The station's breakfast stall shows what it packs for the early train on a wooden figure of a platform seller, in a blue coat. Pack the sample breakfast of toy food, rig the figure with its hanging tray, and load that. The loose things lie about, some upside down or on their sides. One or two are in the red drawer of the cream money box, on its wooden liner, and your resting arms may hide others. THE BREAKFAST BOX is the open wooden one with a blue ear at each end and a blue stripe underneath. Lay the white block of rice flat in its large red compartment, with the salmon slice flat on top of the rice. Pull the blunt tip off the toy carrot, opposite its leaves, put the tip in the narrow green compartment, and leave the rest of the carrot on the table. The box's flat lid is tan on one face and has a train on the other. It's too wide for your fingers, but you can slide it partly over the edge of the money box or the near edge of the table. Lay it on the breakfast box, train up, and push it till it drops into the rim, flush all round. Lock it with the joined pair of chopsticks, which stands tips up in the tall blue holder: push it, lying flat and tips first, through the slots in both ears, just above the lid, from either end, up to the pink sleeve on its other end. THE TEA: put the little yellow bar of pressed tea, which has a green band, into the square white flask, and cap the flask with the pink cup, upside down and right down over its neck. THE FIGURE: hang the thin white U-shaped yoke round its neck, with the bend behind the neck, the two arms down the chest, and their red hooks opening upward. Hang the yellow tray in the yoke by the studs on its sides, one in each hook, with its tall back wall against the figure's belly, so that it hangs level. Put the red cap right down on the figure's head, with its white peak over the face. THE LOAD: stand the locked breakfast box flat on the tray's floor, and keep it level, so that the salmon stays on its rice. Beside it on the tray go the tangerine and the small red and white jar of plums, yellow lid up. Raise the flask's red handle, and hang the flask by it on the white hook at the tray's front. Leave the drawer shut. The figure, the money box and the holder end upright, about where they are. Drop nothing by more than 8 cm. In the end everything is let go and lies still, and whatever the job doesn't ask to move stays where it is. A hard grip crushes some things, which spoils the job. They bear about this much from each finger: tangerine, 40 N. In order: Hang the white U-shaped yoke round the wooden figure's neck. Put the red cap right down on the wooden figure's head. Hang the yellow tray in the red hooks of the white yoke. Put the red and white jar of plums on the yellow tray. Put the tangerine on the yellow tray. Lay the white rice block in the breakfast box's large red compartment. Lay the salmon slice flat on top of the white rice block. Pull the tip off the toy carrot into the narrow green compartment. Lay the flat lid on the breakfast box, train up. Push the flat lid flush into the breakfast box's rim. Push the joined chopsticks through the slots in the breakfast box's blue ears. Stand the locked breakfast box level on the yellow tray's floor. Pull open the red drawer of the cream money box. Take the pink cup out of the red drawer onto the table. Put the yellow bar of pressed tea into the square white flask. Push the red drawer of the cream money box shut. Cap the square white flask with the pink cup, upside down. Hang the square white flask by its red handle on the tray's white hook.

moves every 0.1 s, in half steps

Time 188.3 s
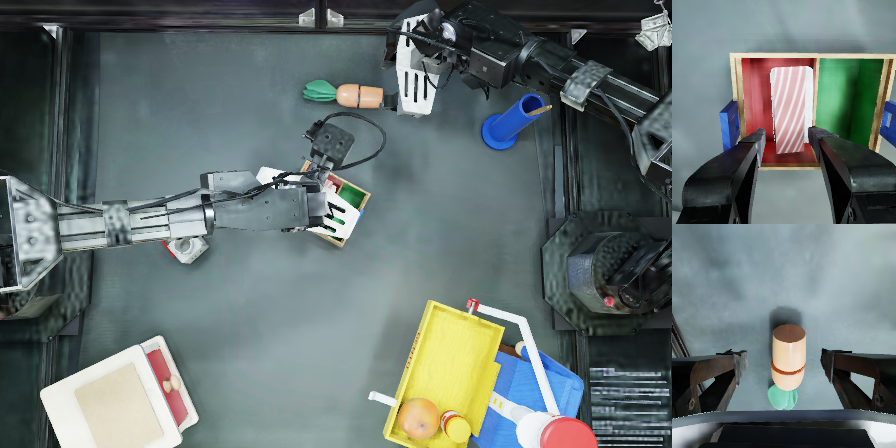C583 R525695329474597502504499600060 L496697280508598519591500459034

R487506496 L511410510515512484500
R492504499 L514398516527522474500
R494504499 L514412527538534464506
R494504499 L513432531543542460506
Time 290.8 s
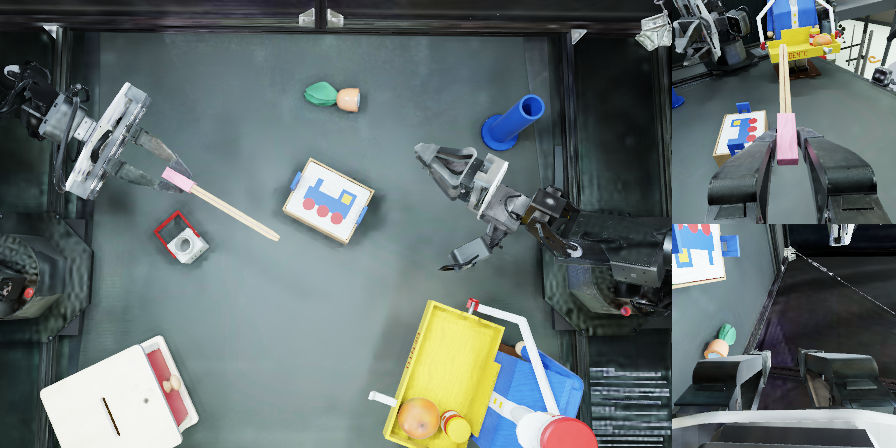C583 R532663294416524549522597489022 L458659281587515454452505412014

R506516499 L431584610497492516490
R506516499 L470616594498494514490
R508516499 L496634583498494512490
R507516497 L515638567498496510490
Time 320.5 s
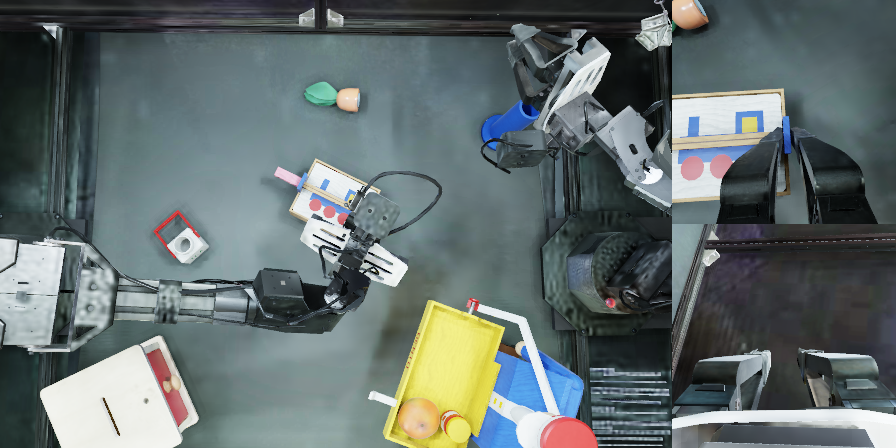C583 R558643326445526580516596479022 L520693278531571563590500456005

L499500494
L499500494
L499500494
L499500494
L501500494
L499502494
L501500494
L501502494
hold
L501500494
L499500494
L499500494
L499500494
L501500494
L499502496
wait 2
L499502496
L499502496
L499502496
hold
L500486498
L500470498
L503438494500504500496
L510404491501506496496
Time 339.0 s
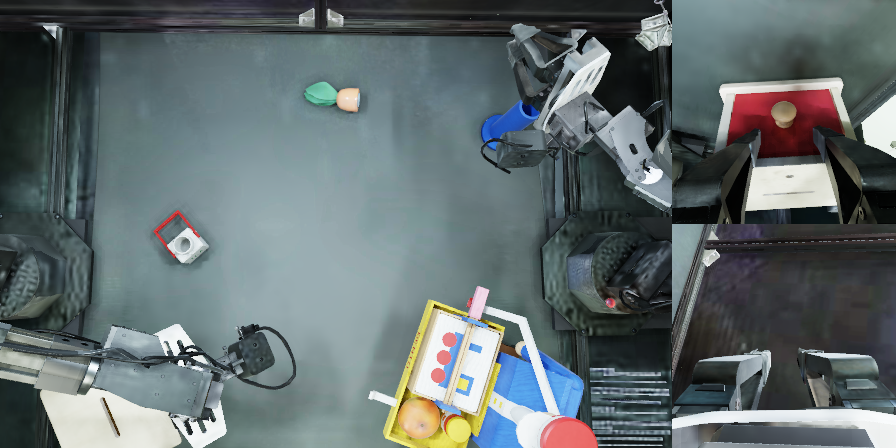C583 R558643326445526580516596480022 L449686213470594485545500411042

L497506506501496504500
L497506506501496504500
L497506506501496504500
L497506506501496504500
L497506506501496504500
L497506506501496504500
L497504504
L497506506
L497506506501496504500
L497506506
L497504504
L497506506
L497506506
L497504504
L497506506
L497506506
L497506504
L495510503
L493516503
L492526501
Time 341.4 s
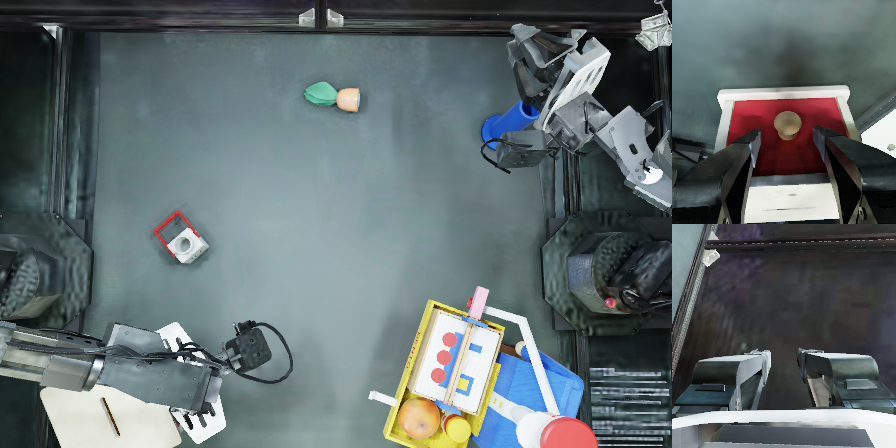C583 R558643326445526580516596480022 L447691213470594485547500412042

L488528496
L488526496
L488524496
L489522494
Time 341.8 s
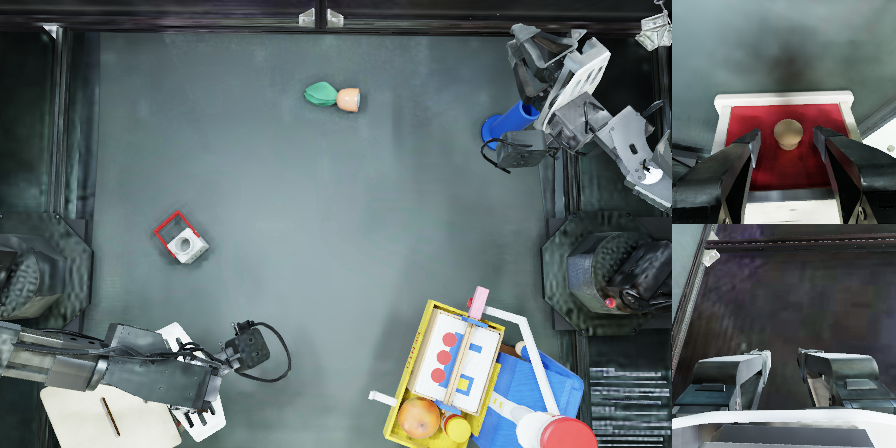C583 R558643326445526580516597480022 L447694212470594485547501412042

L487522494
L490518496
L492514499
L492510499
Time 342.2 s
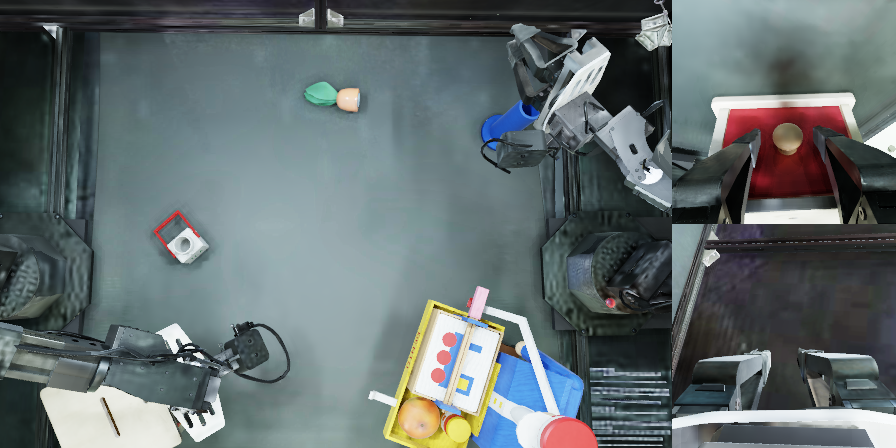C583 R558643326445526580516597480022 L446695212470594485547501412042

L492510499
L492510499
L494510499
L494510499
L492510499
L492508499
L494508499
L492508499
L494508499
L492508499
L494510499
L492508499
L492510499
L492508499
L492508499
L492510499
L492510499
L492508499
L492508499
L492508499
L492510499
L492510499
L492508499
L492508499
L492510499
L492510499
L492508499
L492510499
L492508499
L492508499
L492508499
L492508499
L492508499
L494508499
L496506499
hold
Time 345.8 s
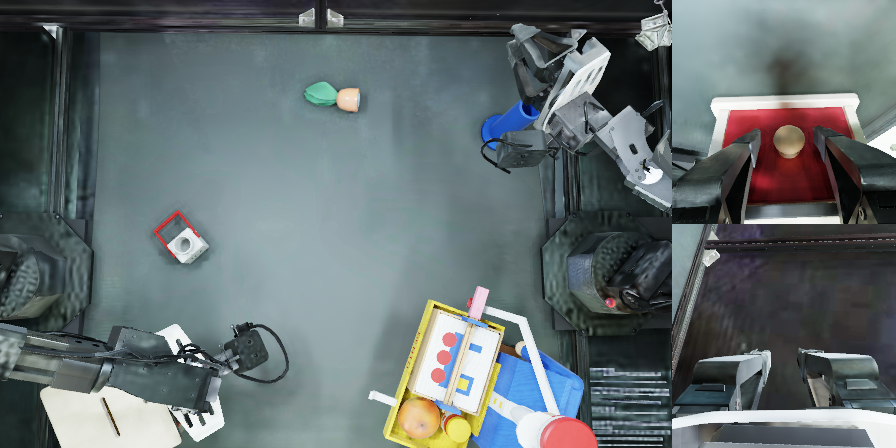C583 R558643326445526580516597480022 L445696212469594485547501412042

hold
hold
L500500500500502500468
L500500500500502500468
L500500500500500500480
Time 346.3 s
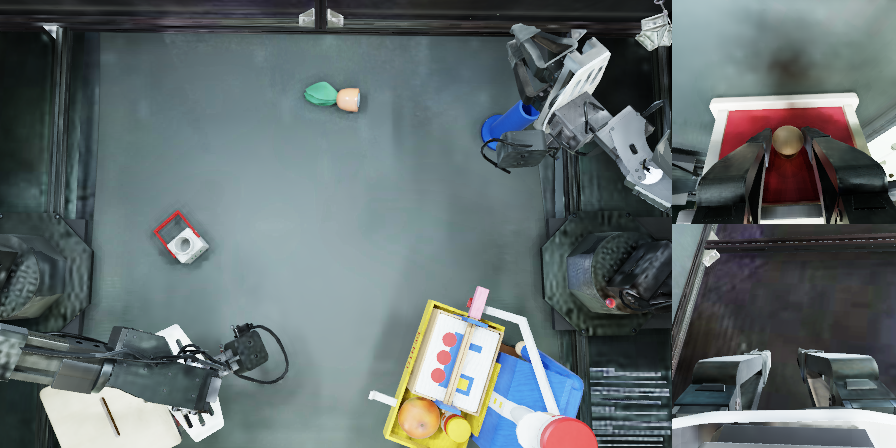C583 R558643326445526580516597480022 L445696212468594485546501411023

L500500502500500500488
L500500500500500500488
L500500502500500500488
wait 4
L511500506
L524500512
L545500524
L565500533
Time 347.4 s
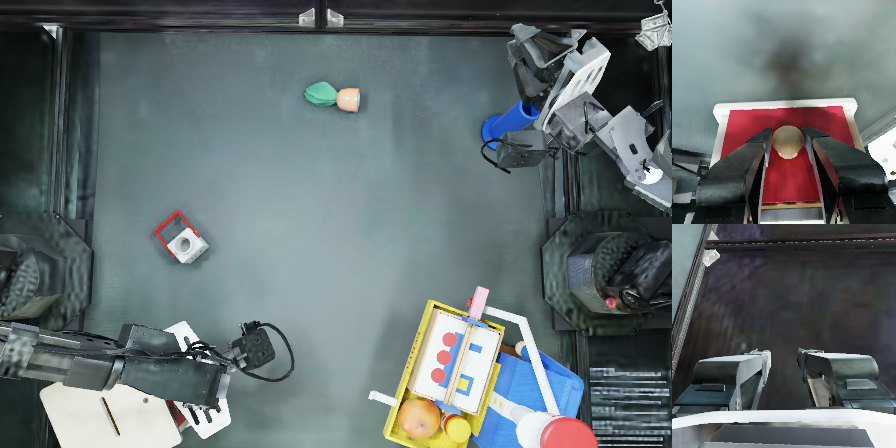C583 R558643326445526580516597480022 L447696213467593485545502411023

L575500539
L577500537
L575500537
L575500537
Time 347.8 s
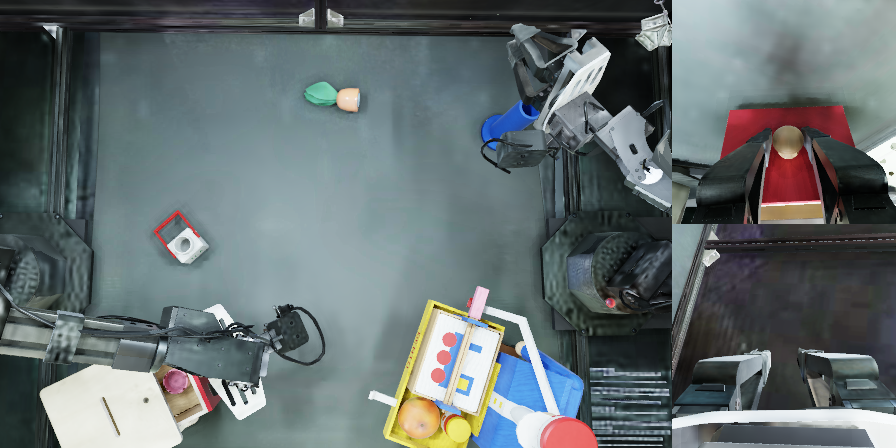C583 R558643326445526580516597480022 L460696219467593485545502411023

L566500531
L555500525
L536498516
L523496508
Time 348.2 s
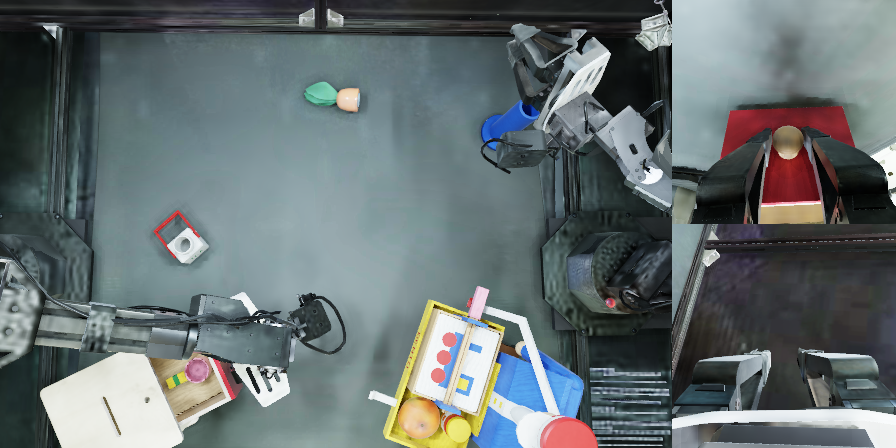C583 R558643326445526580516597480022 L466697223466593485545502411023

L515496505
L513496504
L513496504501498496522
L510496502501498496522
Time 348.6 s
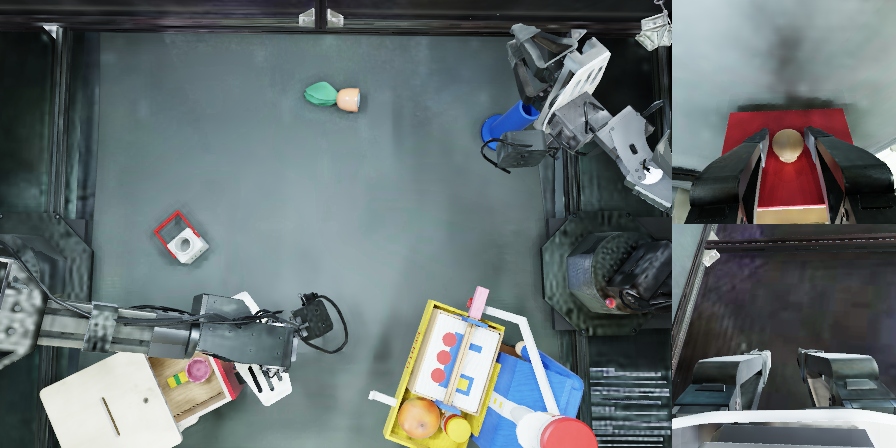C583 R558643326445526580516597480022 L467697223467593485545502411035

L508496501500498498516
L508496501
L508494501
L506496503
L508494501
L510478504
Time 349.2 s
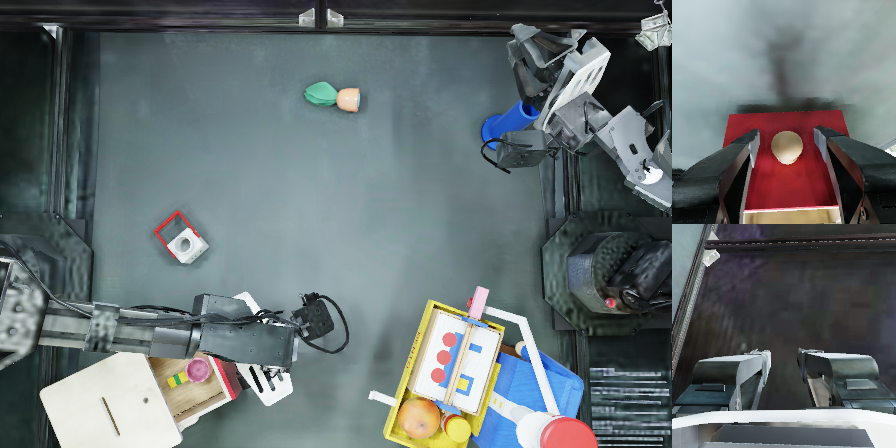C583 R558643326445526580516597480022 L468697223467593485545502411044

L511464506
L519436509
L524414512
L522414512499496494500
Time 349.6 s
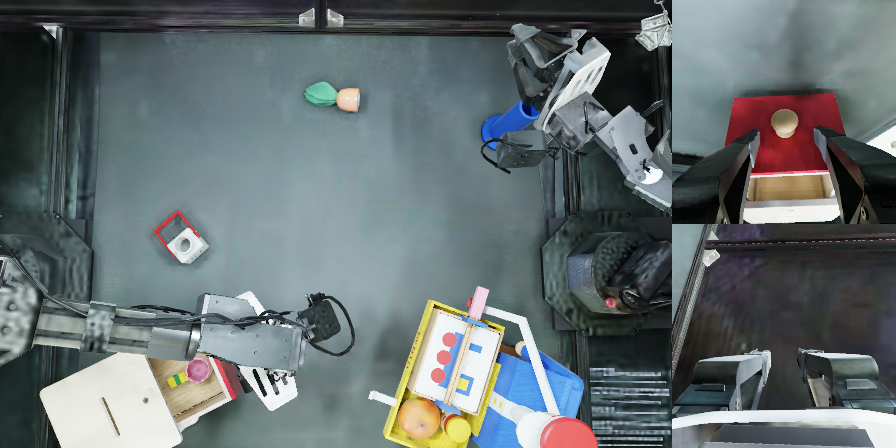C583 R558643326445526580516597480022 L469689223465593485544502410044

L518426511501496494500
L515452509501496494500
L511470506501496496500
L510480504499496496500
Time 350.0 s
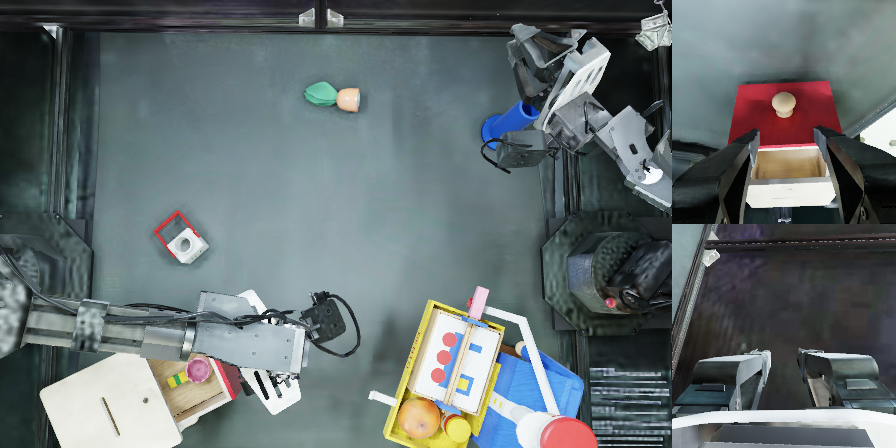C583 R558643326445526580516597480022 L471683224466593486544502410044

L507484505
L507484505501496496500
L508484503
L507486505
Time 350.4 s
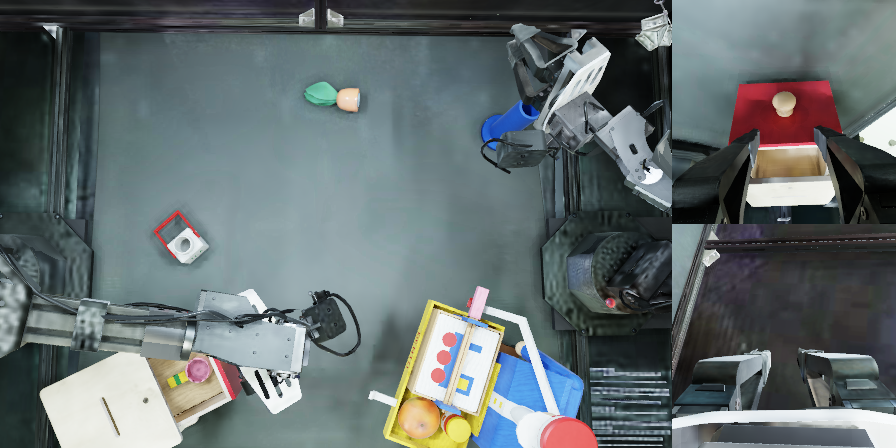C583 R558643326445526580516597480022 L471683224466593485545502410044

L505486505
L508486503
L506486503
L508486503
L506486503
L508486503499498494500
L508486503
L505486505
L506486503
L506486503
L506486503
L504486503
L506486503
L503488505
L504490503
L504490503
L504490503
L504490503
L504476503
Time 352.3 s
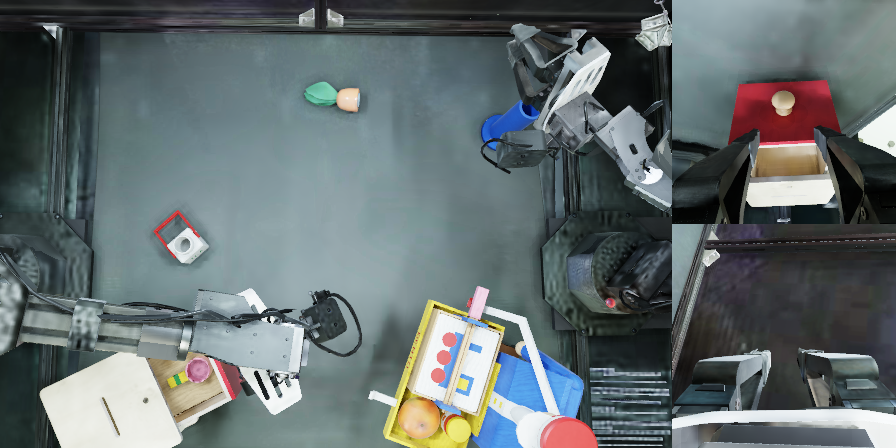C583 R558643326445526580516597480022 L471682224467593485545502411044

L502462502499498496500
L498422500497498491496
L495390495496496487500
L465388478492494476486
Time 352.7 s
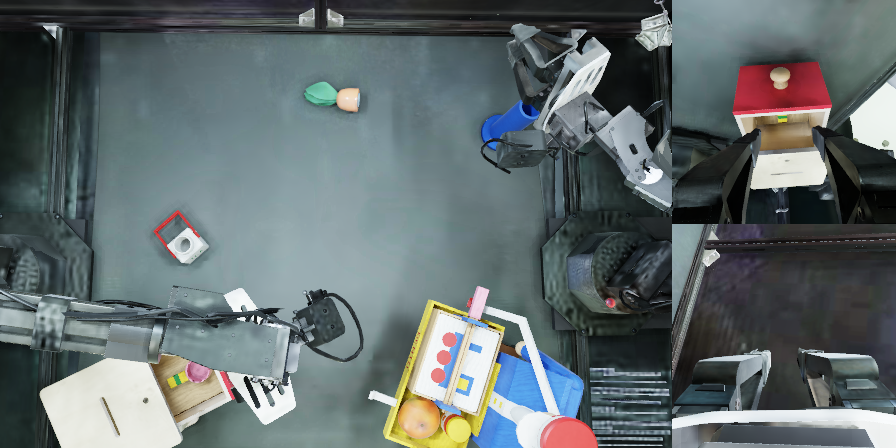C583 R558643326445526580516597480022 L470668224473595483546497411039

L431404462487494467488
L422490455485496465485
L427568451487498469490
L455622468491500480491
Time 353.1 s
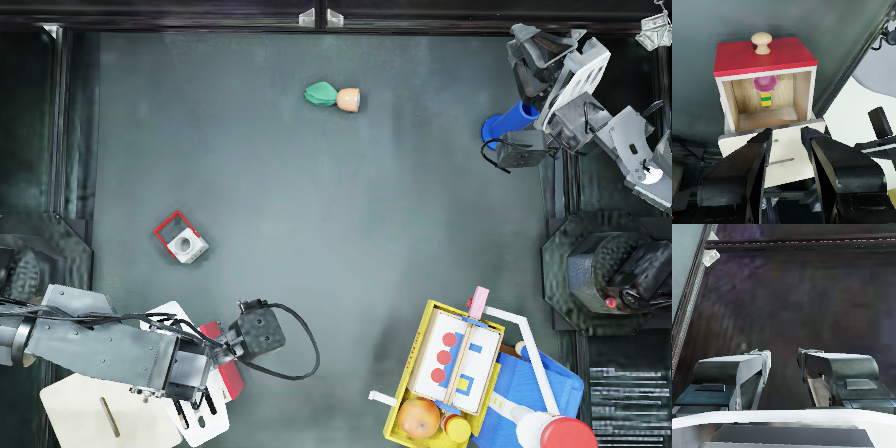C583 R558643326445526580516597480022 L459667218494597475547480414021

L475634482494500487495
L487608490497500493500
L489578492
L491548494
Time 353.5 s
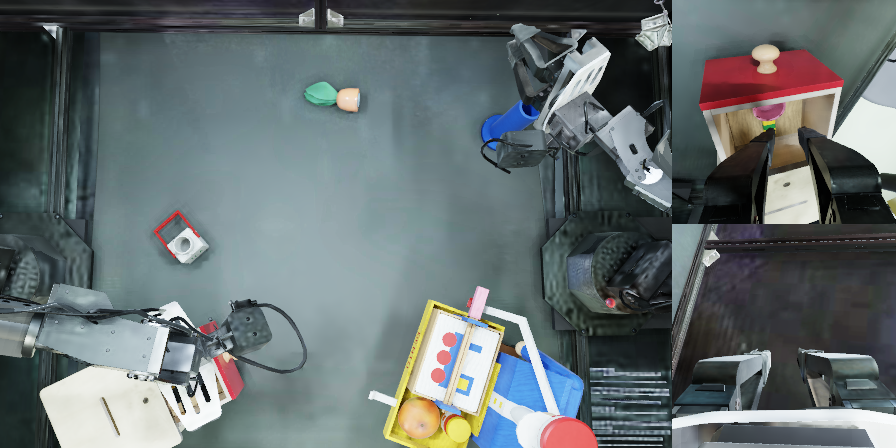C583 R558643326445526580516597480022 L458682217501596473546475415018

L491530494
L491520494
L491516494
L493516495
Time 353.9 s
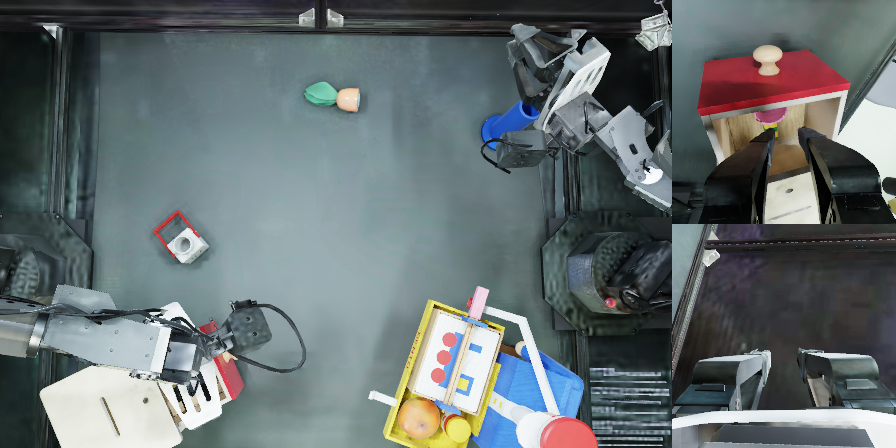C583 R558643326445526580516597480022 L457683216500596473546476415018

L493512495
L492512497
L494510497
L494508497
L496508497
L496508497
L494510497
L496508497
L494508497
L496508497
L494508497
L494510497
L494508497
L494508497
L494508497
L494508497
L496508497
L496508497
L496506499
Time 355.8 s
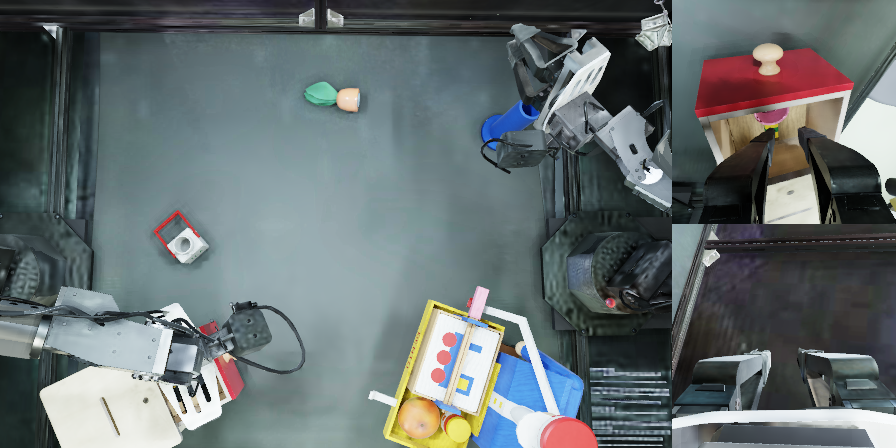C583 R558643326445526580516597480022 L457684216499596473546476414018

L498504498
hold
L498504500
L494514499
L490526496501500504500
L491538492
L495540491
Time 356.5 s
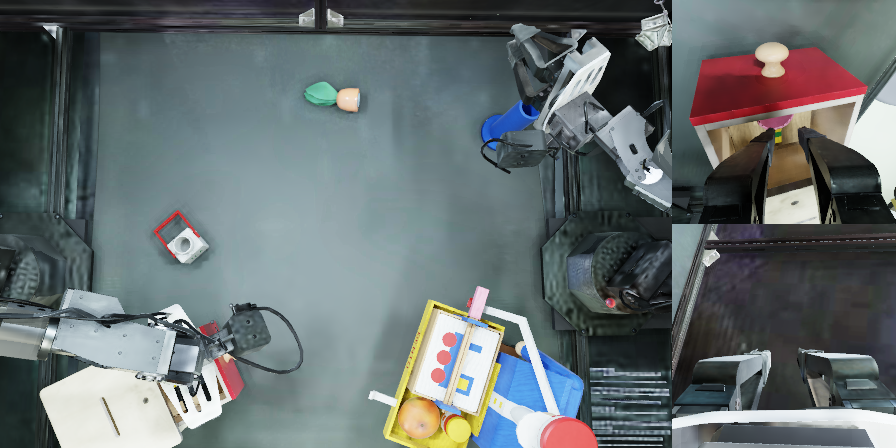C583 R558643326445526580516597480022 L456689215498596473546477414018

L497532491
L499528492
L497524493
L497522493
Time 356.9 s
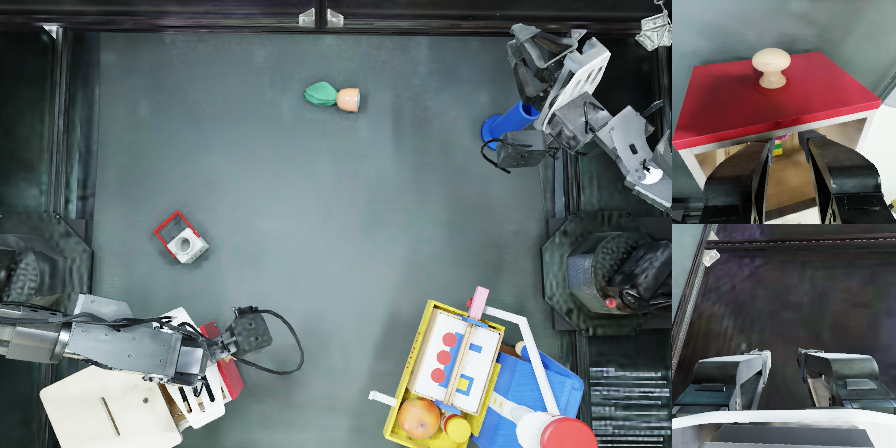C583 R558643326445526580516597480022 L456693214498596473546477414018

L499516496
L501514494
L501516492500502498500
L499516492
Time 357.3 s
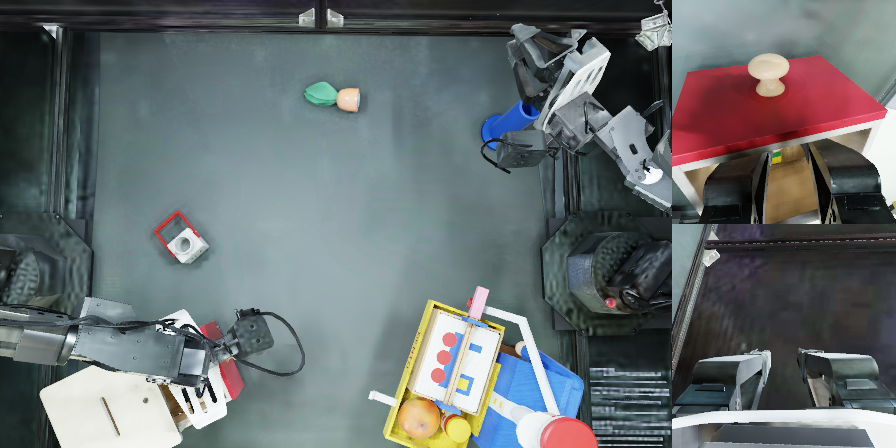C583 R558643326445526580516597480022 L456695213498596473546477414018

L501512494
L501510494498500500500
L503508496
L500506500
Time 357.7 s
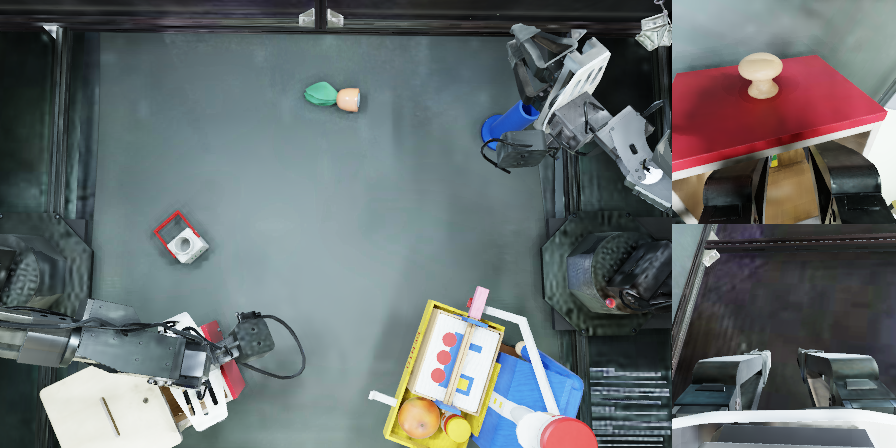C583 R558643326445526580516597480022 L456696212499596472545476414018

L500506502
L498504502
L498504502
L500504502
L500504502
L500504502
L500504502
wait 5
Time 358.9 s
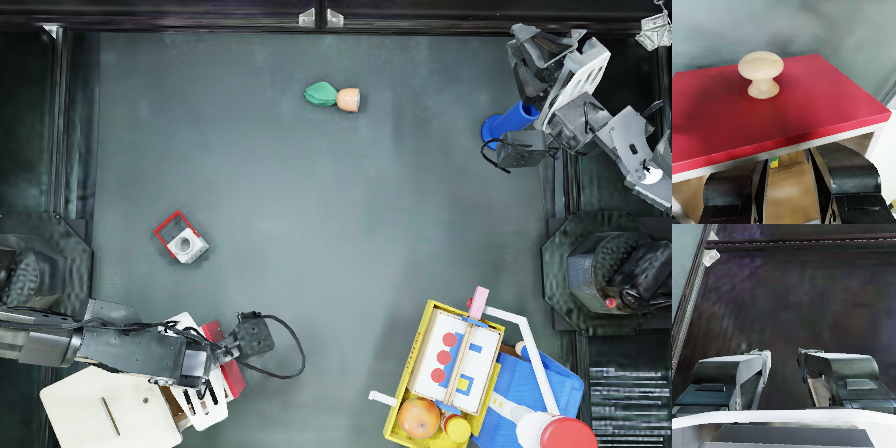C583 R558643326445526580516597480022 L456697212499596472545476414018

L500500502502500500483
L500500500500500500483
L500500500500500500494
hold
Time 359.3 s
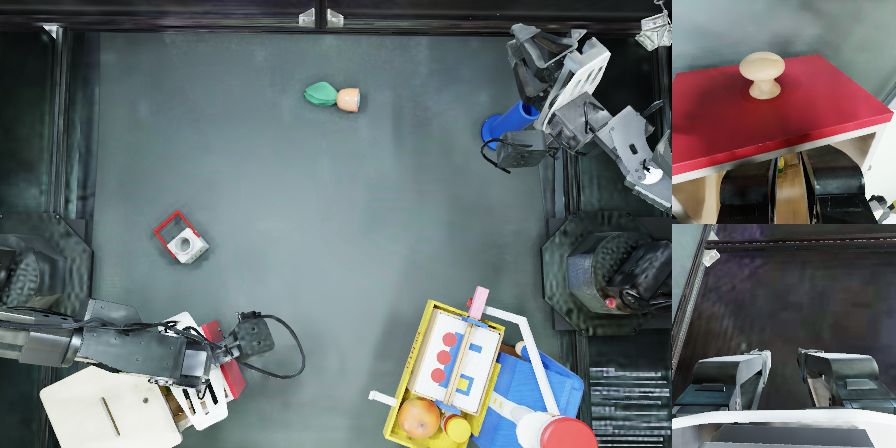C583 R558643326445526580516597480022 L456697212499596473545476414005

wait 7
L500494500
L498492502
L499482504
L499470506
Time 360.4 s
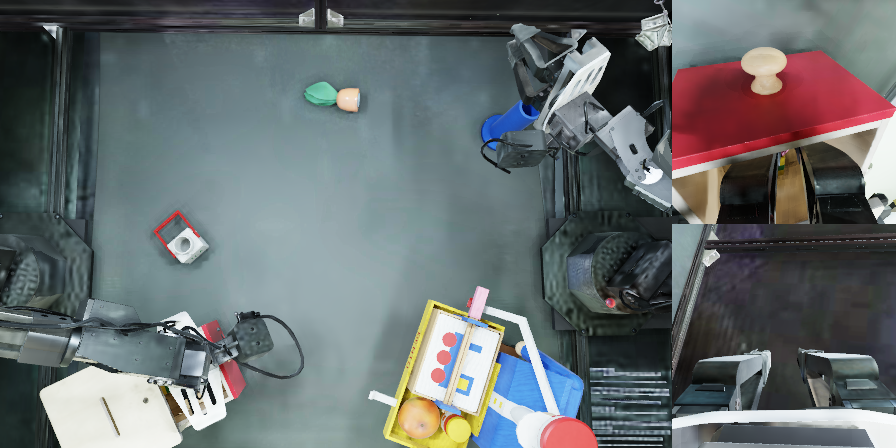C583 R558643326445526580516597480022 L455696213498596473545477414005

L499448506
L503430507
L509414506
L510408504
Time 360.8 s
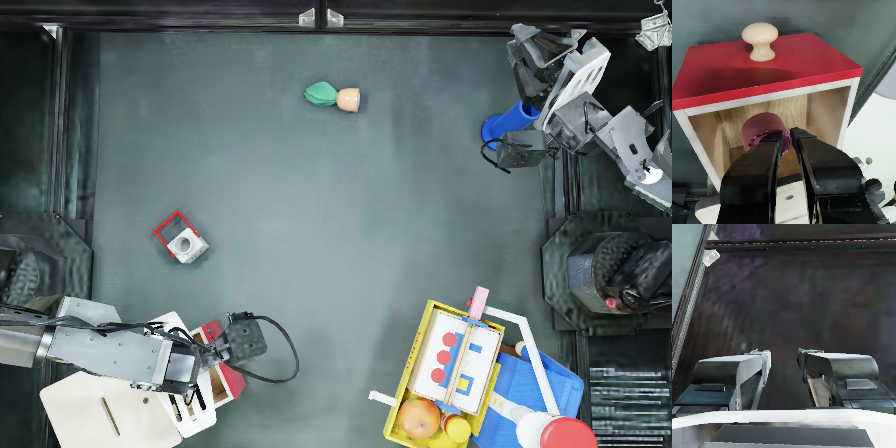C583 R558643326445526580516597480022 L454686213497596473544477413005

L525410520510490489496
L541416535521484483496
L567436558535478471496
L585454573546472465496
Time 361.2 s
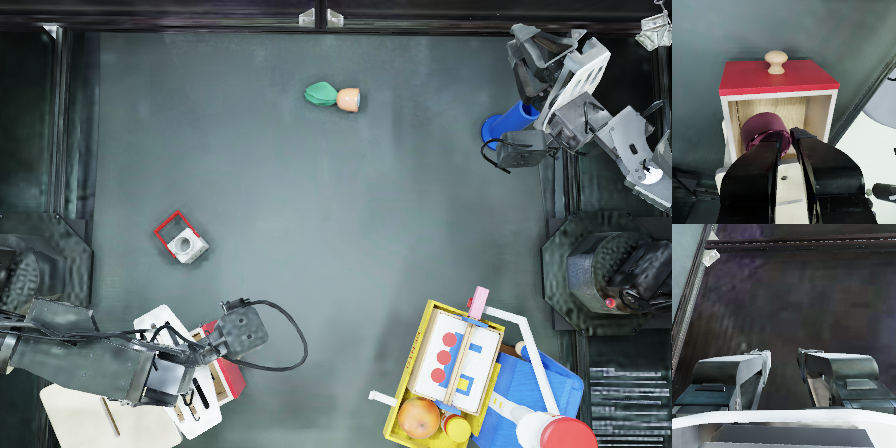C583 R558643326445526580516597480022 L461675221508599489553486416005

L594468578553470460496
L596476581555470460496
L598488581555472460496
L600494583555470460496
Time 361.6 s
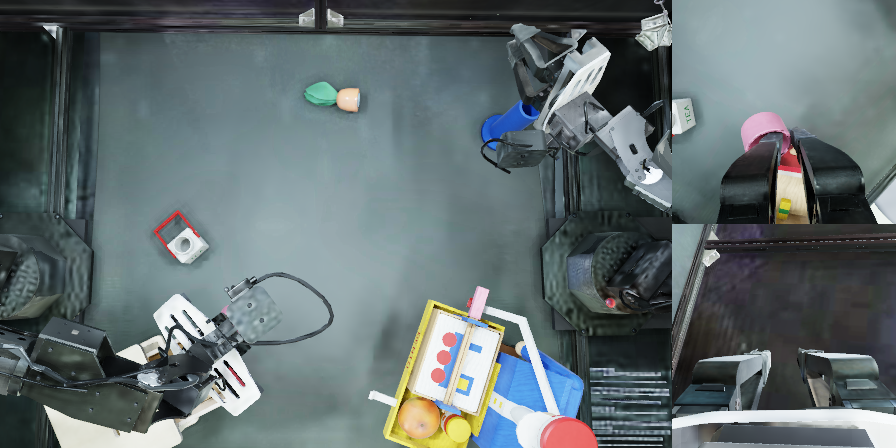C583 R558643326445526580516597480022 L474673234526594520566498425005

L600508583557470461496
L598516581557472461496
L598530579557474461496
L596542579557472463496
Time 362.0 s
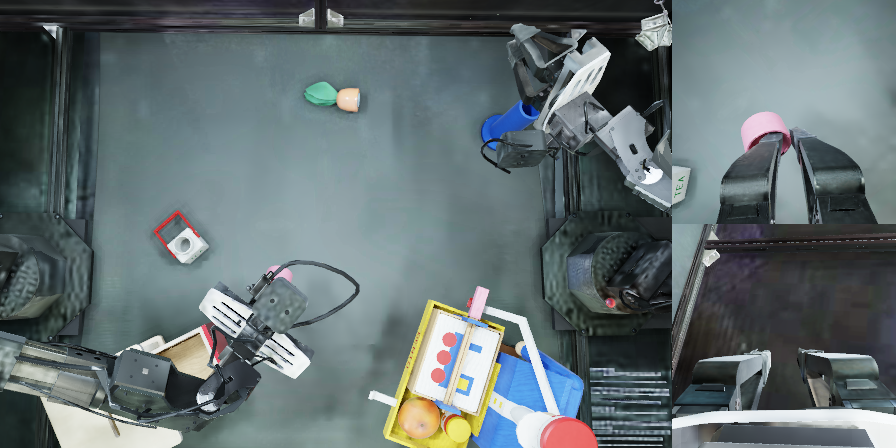C583 R558643326445526580516597480022 L492680251537571560582506443005

L596554579557472463496
L596564583559470463496
L590560582555472464496
L582554580550472468496
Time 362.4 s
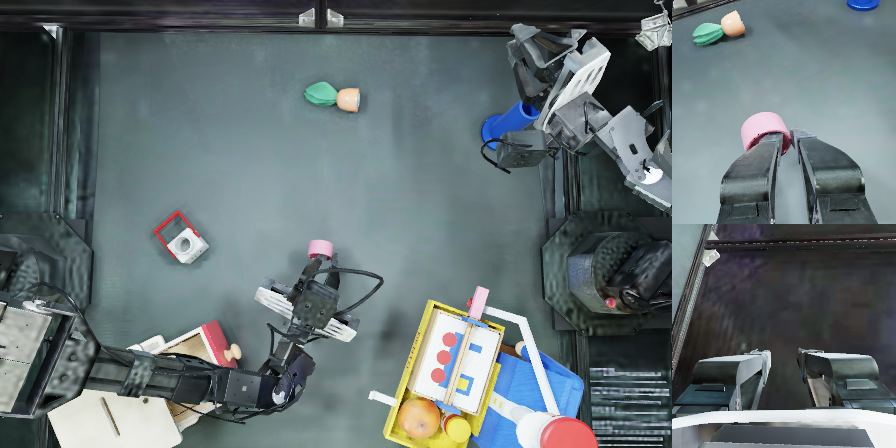C583 R558643326445526580516597480022 L507694264535540585591505460005

L561532561538480476496
L543514544528486480496
L525496522514492486496
L516484511506496491496
